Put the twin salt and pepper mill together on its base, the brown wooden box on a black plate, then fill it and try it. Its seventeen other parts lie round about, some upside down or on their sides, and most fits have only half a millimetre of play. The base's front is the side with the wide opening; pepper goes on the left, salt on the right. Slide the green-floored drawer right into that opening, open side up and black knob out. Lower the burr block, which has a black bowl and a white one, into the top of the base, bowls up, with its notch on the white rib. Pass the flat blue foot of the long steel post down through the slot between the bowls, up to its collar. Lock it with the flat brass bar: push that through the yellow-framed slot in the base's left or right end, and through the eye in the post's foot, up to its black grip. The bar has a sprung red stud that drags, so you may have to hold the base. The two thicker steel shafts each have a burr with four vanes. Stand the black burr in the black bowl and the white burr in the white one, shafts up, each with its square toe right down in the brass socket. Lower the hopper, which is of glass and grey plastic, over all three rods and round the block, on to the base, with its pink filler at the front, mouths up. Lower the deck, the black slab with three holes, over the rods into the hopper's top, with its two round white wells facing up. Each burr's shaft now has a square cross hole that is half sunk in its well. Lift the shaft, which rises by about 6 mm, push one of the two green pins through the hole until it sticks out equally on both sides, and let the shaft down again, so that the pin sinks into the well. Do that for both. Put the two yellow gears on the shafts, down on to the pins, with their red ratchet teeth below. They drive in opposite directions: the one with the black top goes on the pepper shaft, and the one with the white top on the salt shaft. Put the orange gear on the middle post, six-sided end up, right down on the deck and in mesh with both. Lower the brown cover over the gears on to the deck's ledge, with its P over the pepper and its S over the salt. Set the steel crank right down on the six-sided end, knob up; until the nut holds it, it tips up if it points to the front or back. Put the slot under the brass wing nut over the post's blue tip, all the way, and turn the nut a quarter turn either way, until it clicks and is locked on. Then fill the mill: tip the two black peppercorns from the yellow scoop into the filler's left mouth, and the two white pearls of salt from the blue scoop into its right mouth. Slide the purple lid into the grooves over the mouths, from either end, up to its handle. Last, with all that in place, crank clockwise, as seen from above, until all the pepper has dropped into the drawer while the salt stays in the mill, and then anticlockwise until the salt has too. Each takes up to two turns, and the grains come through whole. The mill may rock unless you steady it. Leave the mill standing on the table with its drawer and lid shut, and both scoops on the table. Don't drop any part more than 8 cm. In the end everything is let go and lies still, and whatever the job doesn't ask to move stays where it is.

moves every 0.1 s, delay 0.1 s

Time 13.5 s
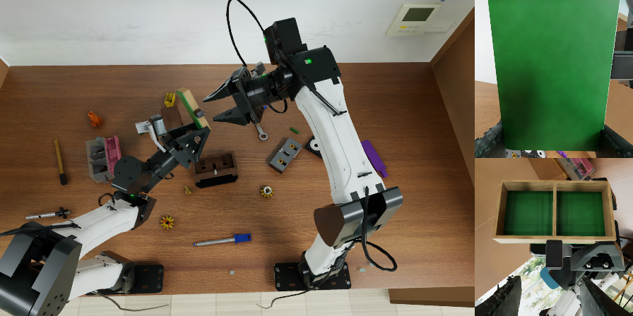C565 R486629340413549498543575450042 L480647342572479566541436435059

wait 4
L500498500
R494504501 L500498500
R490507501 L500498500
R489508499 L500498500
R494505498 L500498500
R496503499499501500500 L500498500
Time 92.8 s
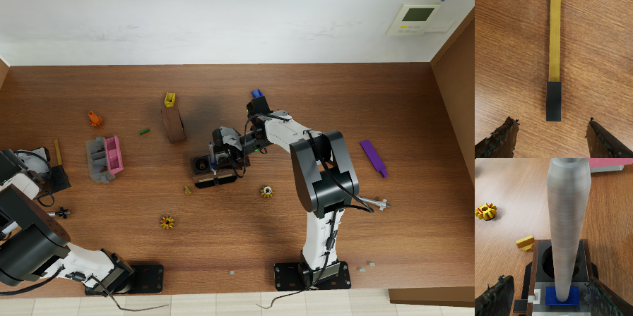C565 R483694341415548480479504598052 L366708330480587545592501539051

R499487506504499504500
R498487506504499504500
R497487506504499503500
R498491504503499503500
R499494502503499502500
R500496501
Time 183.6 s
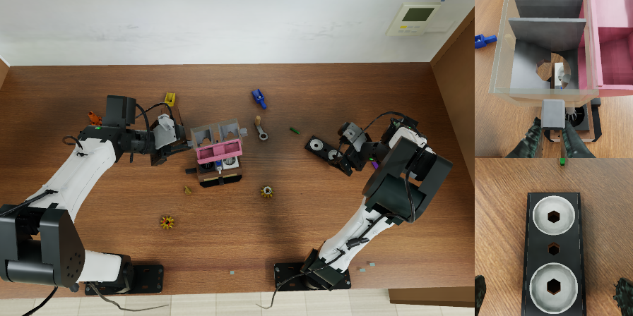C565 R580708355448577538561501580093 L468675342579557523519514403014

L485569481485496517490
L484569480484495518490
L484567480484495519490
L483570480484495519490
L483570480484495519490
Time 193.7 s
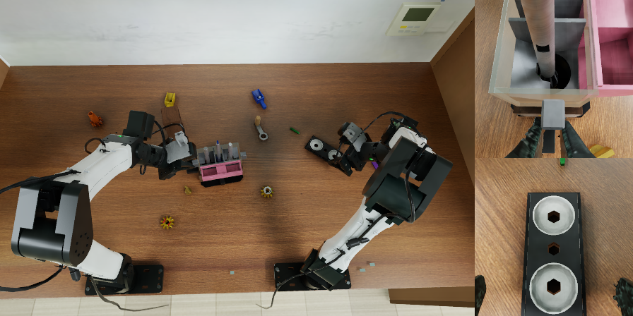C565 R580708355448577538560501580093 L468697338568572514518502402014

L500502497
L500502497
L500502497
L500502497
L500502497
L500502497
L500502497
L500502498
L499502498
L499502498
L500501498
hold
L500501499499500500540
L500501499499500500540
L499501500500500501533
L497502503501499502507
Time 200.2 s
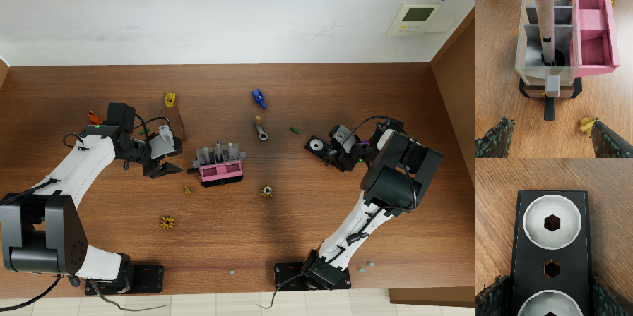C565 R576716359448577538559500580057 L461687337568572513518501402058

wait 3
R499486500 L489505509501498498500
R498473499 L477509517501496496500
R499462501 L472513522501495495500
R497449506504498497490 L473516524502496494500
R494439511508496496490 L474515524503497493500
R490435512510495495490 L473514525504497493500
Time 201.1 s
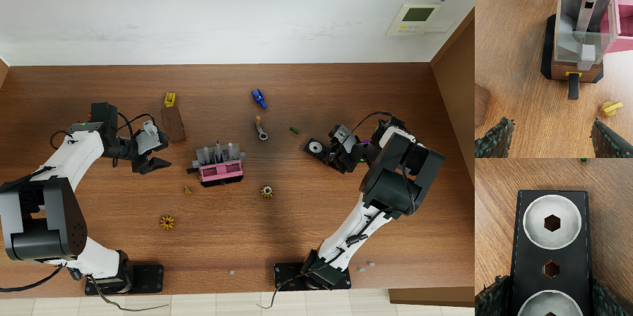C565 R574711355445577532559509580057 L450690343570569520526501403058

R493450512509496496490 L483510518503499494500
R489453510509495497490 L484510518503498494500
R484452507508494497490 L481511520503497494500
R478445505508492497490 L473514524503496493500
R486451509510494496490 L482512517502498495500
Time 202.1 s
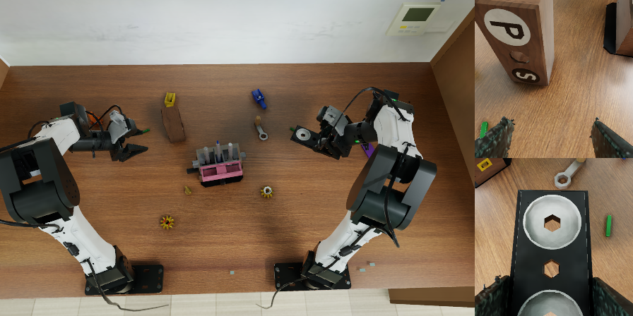C565 R558687354442578524546507589057 L429698359575558533539503408058

R472460502508492499490 L483512516501498494500
R464457500508490499490 L477515519501496494500
R475461502509492499490 L485514511500497495500
R475461502509493499490 L490512508500498495500
R470462500508492500490 L492510509500499495500
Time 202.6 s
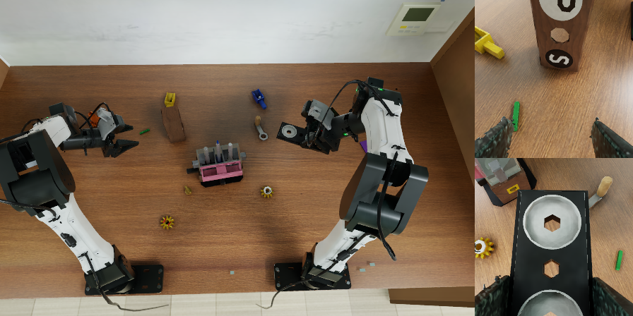C565 R547679353440578518535506593057 L420701365576553538543503410058

R462459498508490500490 L488512511500498495500
R472463500508493500490 L492512507499498496500
R472463500508493501490 L494511505499499496500
R469463498507493501490 L495510505499499496500
R461460497507491501490 L493511507499499496500
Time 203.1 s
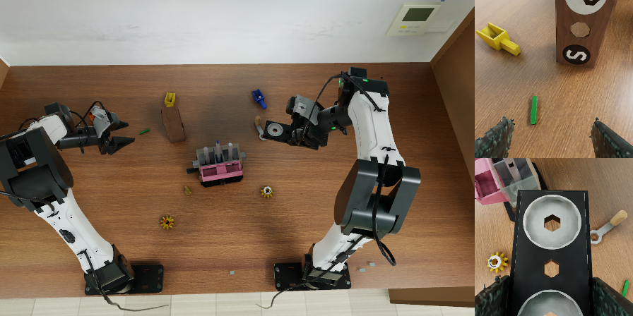C565 R536672351438578512524505597057 L416702369576550541545504411058

R471464498507494501490 L496512503498499496500
R472464498507494502490 L497511503498499496500
R469463496507493502490 L497511503498499496500
R461460495507491502490 L496511504498499496500
R471467496506493502490 L498511502498499497500
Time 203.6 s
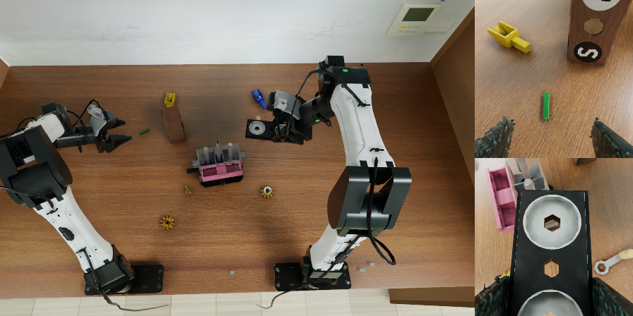C565 R523665349437578505511503599057 L413702371576548543547504412058

R472470497505494502490 L499512501498499497500
R467472496504493502490 L500512502498499497500
R460471496504491502490 L499513502497499497500
R456478494503489503490 L501514504497499497500
R456485495503489503490 L503515505498500497500
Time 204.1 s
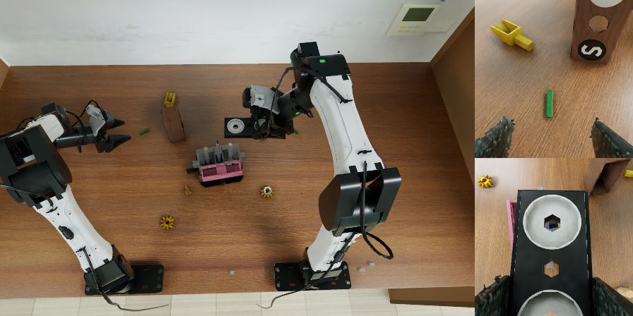C565 R508657347437577499498500600057 L412703371577547543548504412058

R467489496502493502490 L504514504498500497500
R470495496502494502490 L507515504497500497500
R473499497502494502490 L509516504497500497500
R478499499503495503490 L508515503497499497500
R483504499502496502490 L510516501496500497500
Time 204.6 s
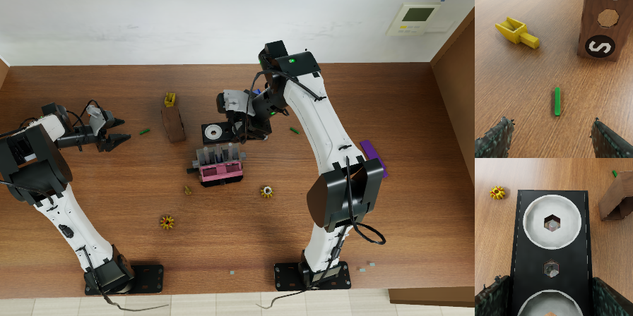C565 R495658344437577491486500599057 L411705373576547545548506413058

R486506499502498502490 L512517499495500496500
R487510496500498502490 L514518498494501496500
R490508495 L514518496494501496500
R494505497 L513518495494501496500
R495504498 L512517496494500496500
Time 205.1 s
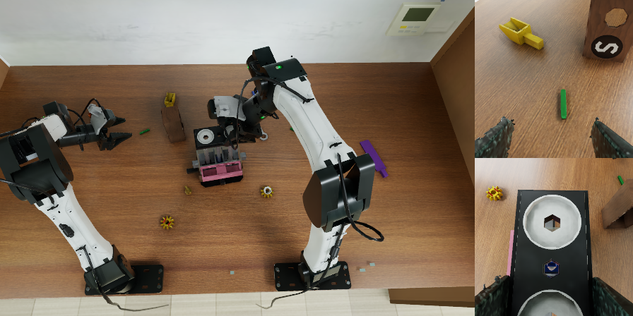C565 R491663344437577490482498598057 L412705375576547546549507413058

R496505498 L511517496494500496500
R496504497 L512518494494501496500
R497503497 L513518494494501496500
R496502497 L511516494495501497500
R496499497 L506509497497500498500
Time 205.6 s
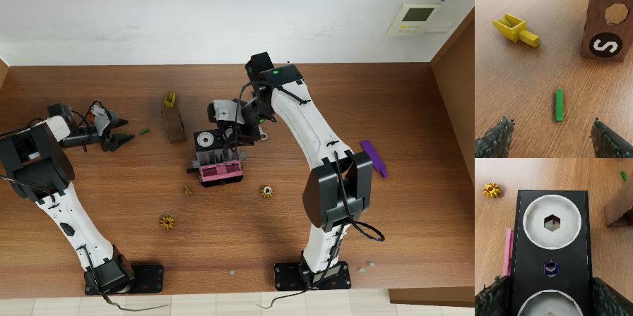C565 R491667345437577489482499598057 L414709374577546544548503413058

R497496497 L502503499
R497494497
R497494497
R497494497
R497494497
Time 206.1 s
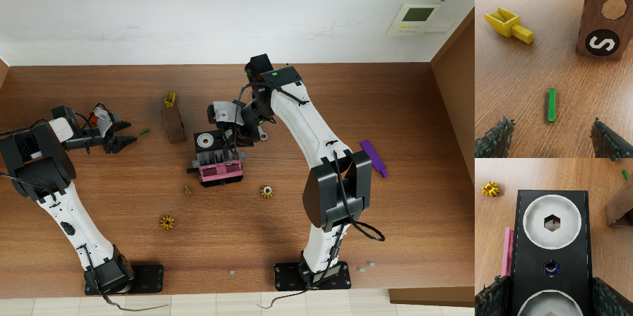C565 R490668345437577489482499598057 L415710374577546543549501413058

R498494497
R498494497
R499494497
R499494498
R500493500
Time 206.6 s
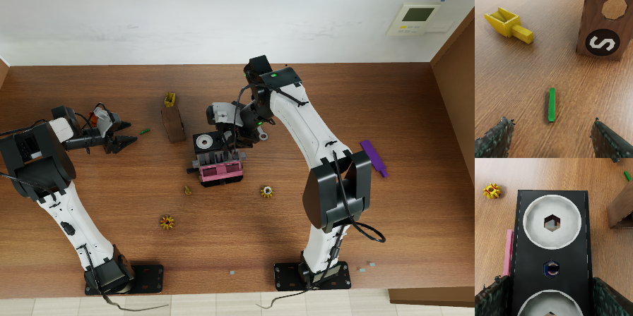C565 R490669344437577489482500598057 L415710374577546544549501413058

R500494500
R500496501
R500497501
R499498501
R499498501
R499498501
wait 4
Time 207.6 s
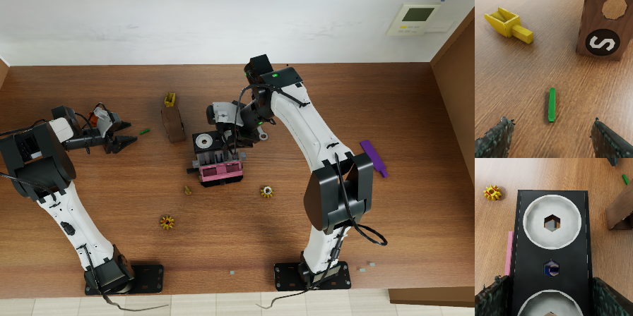C565 R490667344436576490482498598057 L415710374577546544549501413058

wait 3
R502500502
R503501504
R502501503
R501501502
R501501502
R501501502
R501501502
R501503501
R501503501
R501503500
R501503500
R501503500
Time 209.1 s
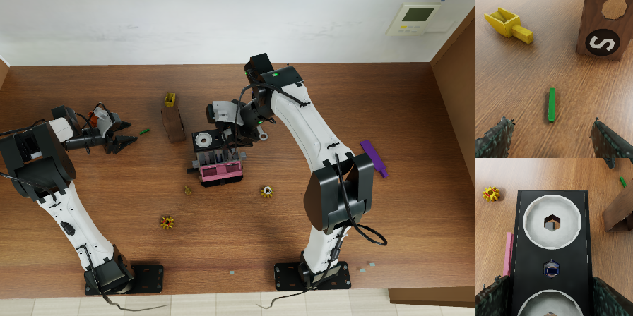C565 R490666344436576490482497598057 L415710374577546544549501413058

R501503500
R501503500
R501503500
R500503500
R500502500
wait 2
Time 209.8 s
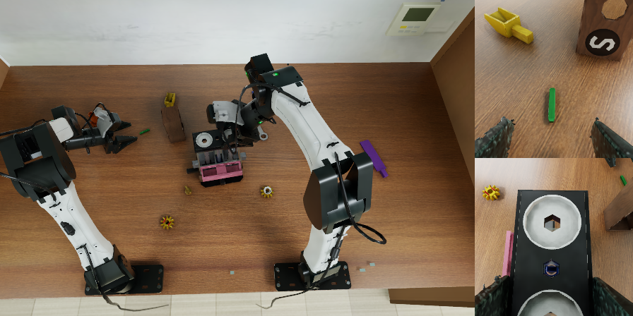C565 R490667344436576490482498598057 L415710374577546544549501413058

hold
hold
R500500499
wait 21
R500502500499500500490
R500505500
R500507501498500500490
R499508501497500500490
R499507502
R499507503
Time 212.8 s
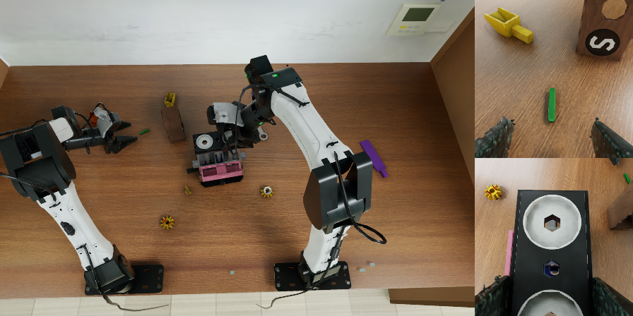C565 R490668343436576489482499598057 L415710374577546544549501413058

R499507503
R499507503
R499507503
R500507503
R500505503
R501505503
R501505502
R501505502
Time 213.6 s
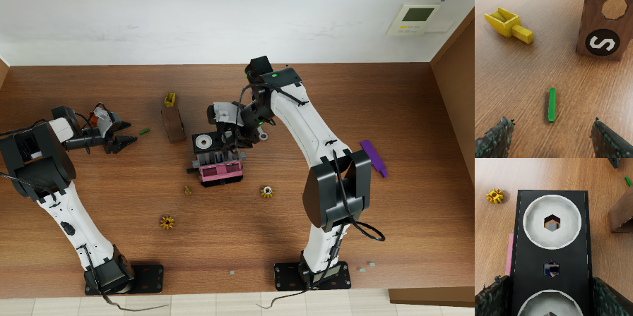C565 R489668343434574487482501598057 L415710374577546544549501413058

R502505502
R502505502
R502505502
R502505502
R502504502
R502504501
R502504501
R502504501
R502504501
R502504501
R502504501
R502504501
R502504501
R502504501
R501499499502500498490
R500495498504499498490
R501490498506499499490
R503485498507500499490
R503485498507500499490
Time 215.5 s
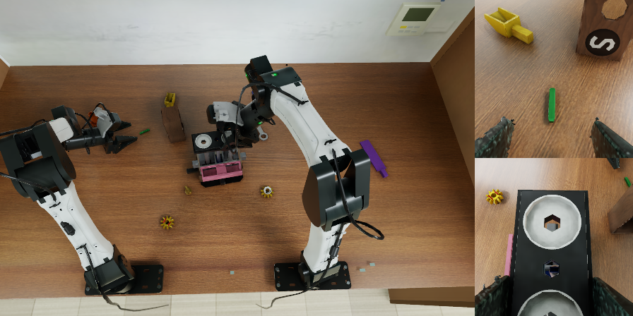C565 R489668344434574487482501598057 L415710374577546544549501413058

R502485498506500500490
R501488498505500500490
R500491499504500500490
R500494499503500500490
R500494499
R500494499
R500494499
R500494499
R500494499
R501494499
R501494498
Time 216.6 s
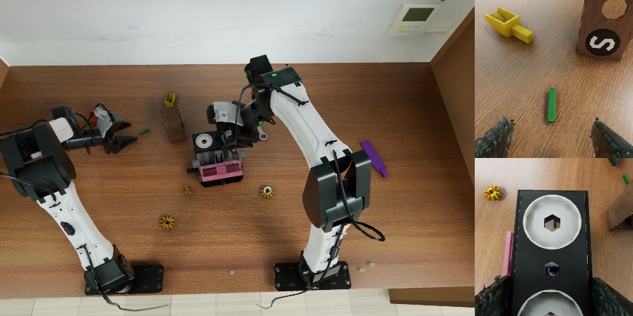C565 R490669344436576489482499598057 L415710374577546544549501413058

R499492497
R497490497500499504490
R497489497500499504490
R497489497501499504490
R497490497501499504490
R497490497500499504490
R497494497499499503490
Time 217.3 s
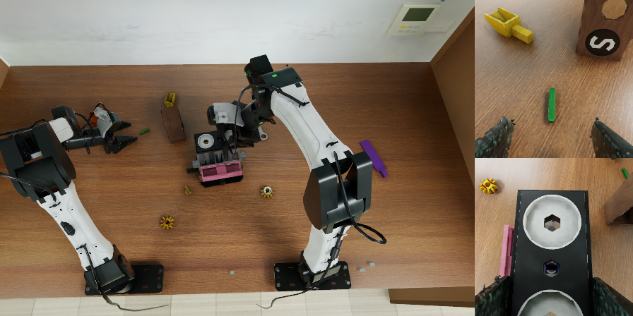C565 R491668344438578491482497598057 L415710374577546544549501413058

R497498499
R497498501
R498499501
R499500502
R499500502
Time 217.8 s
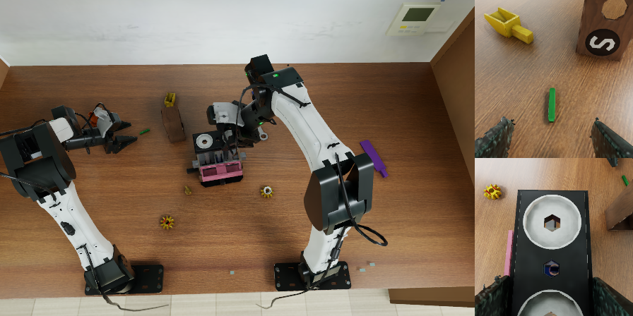C565 R490667343436576490481498598057 L415710374577546544549501413058

R499500502
R499501502
R500502501
R500503501
R500503501
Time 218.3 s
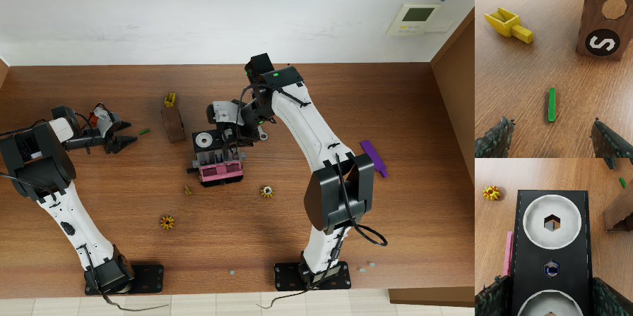C565 R490666344435576490481497598057 L415710374577546544549501413058

R500503501
R500503500
R500503500
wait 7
R502502500
R502502501
R502505501499501499490
R501507501
R500508501498501499490
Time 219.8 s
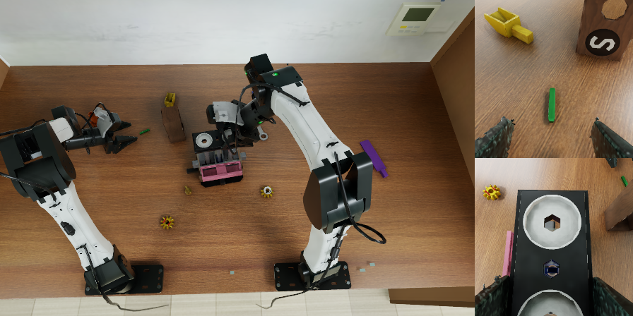C565 R490667344436576489481498598057 L415710374577546544549501413058

R500510501
R500509501
R501507500
R501506499
R501506499
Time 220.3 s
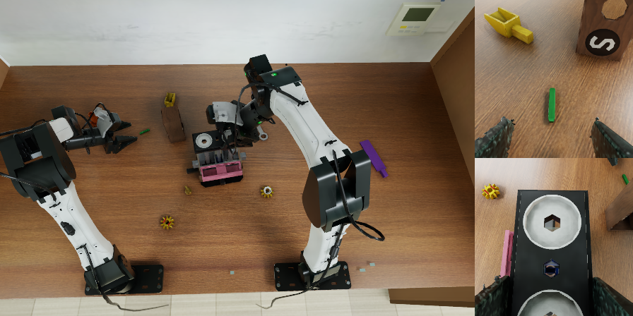C565 R490668344436576489481498598057 L415710374577546544549501413058

R501505499
R501505499
R501503499
R501502500
hold
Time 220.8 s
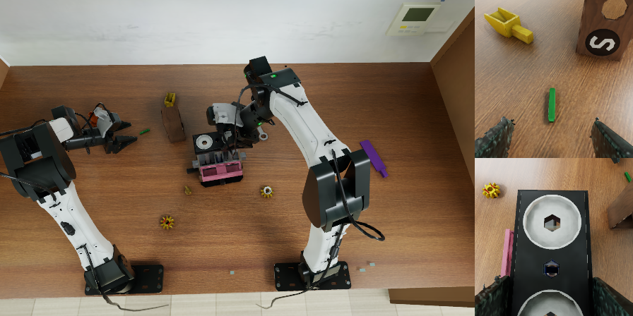C565 R490670344436576488481499598057 L415710374577546544549501413058

hold
R501503500
R501506500
R501506500
R501506500501500501490
R500506499
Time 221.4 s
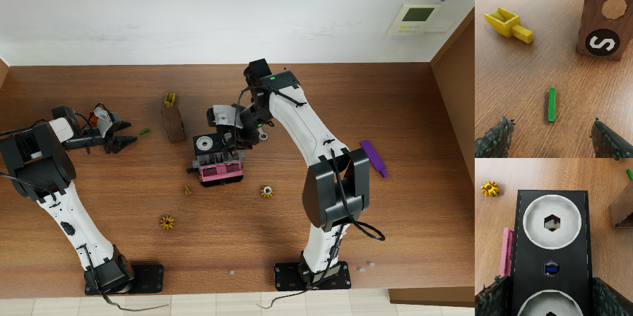C565 R490672344436576488482500598057 L415710374577546544549501413058

R501504498502500501490
R500498499
R500493499
R500491499
R500491499
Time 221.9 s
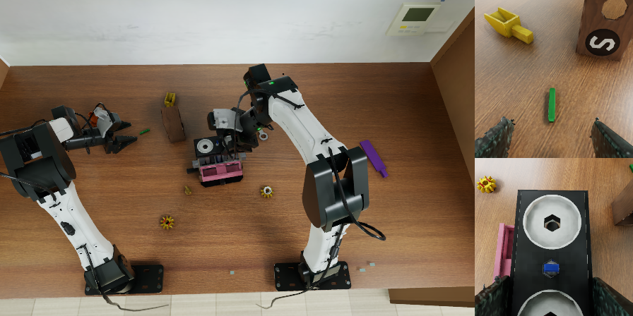C565 R490676344436576488482500598057 L415710374577546544549501413058

R500491499
R500491499
R500492499
R500495499
hold
hold
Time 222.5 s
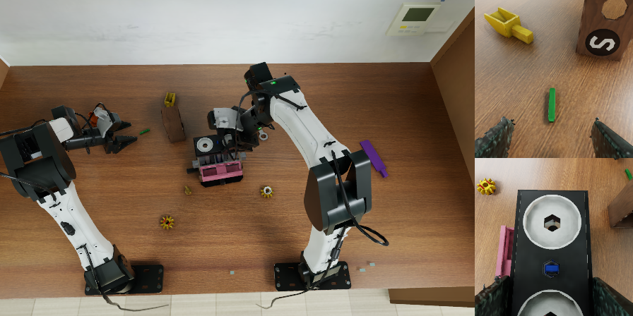C565 R490673344436576490482497598057 L415710374577546544549501413058

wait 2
R500503500498500500490
R500506501
R500509501497500499490
R500512501496500499490
R500511501496500499490
R499511501496500499490
R499511501496500499490
R500511501496500499490
R500511501496500499490
R500511501496500499490
R500509501497500499490
R500505501
hold
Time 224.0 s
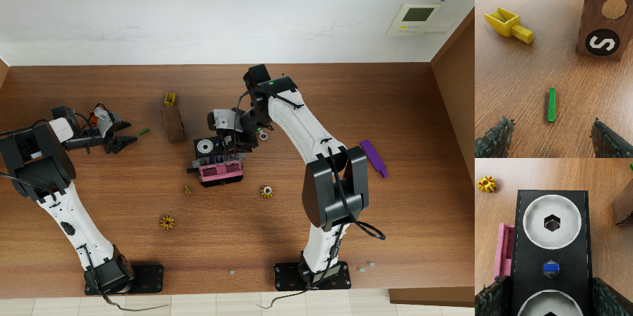C565 R490676344436576488482500598057 L415710374577546544549501413058

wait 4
R500504500
R501509498
R501514497
R501516496
R500514497
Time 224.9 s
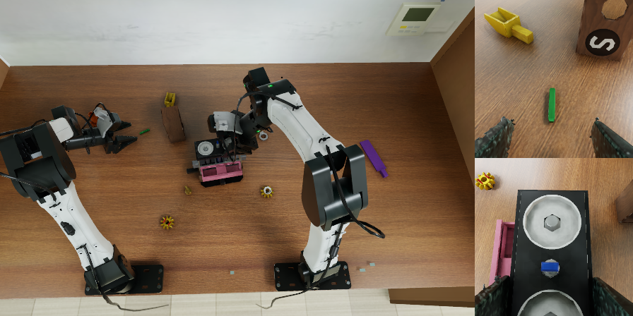C565 R490679344436576488482501598057 L415710374577546544549501413058

R500514498
R500514498
R500515498
R500516497
R500516497
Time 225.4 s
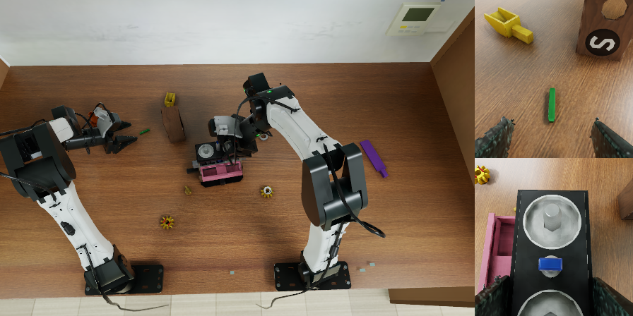C565 R490684344436576488482500598057 L415710374577546544549501413058

R500514497
R500513497
R500512497
R500513497
R500510497
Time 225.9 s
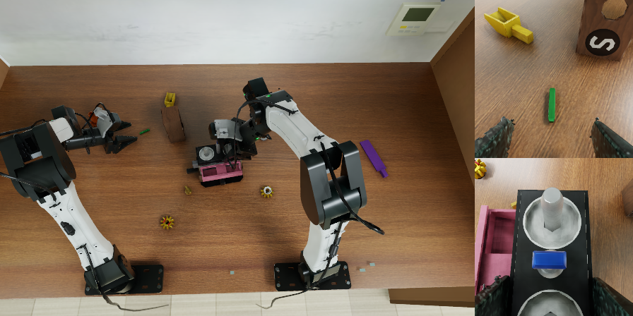C565 R490687344436576488482500598057 L415710374577546544549501413058

R500508497
R500505498
R500505498
R500505498
R500505498
R500504497
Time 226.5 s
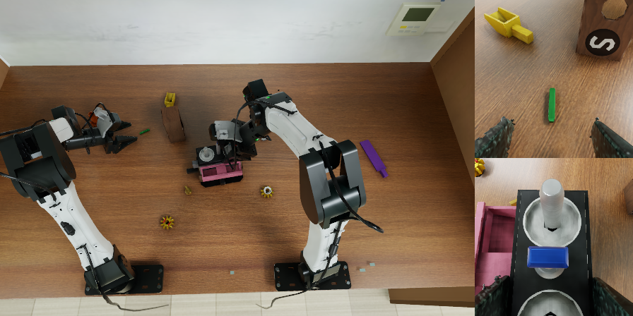C565 R490689344436576488482500598057 L415710374577546544549501413058

R500503497
R500503497
R501503497
R501503498
R502503498
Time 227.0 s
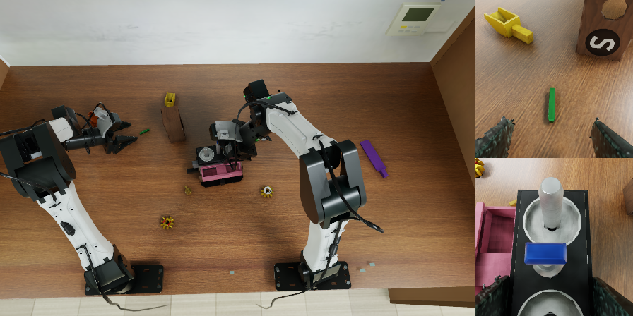C565 R490689344435575488482500598057 L415710374577546544549501413058

R502503499
R502503499
R502503499
R502503499
R502503499
R501501500
R499500500500500500490
R499500500500500500528
R500500500500500500528
R500499501500500500523
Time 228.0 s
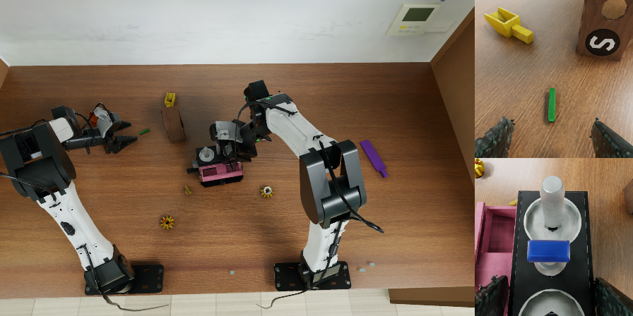C565 R490690344435575488482501598071 L415710374577546544549501413058

R498495505
R498495505
R498495505
R498495505
R498495504
R499496503
R500498501
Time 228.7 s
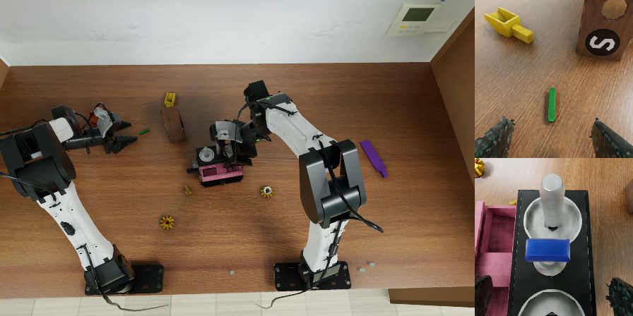C565 R490689344435575488482501598083 L415710374577546544549501413058

hold
hold
hold
R505493501 L504506503
R509486502 L509513507
R513476504 L514519507
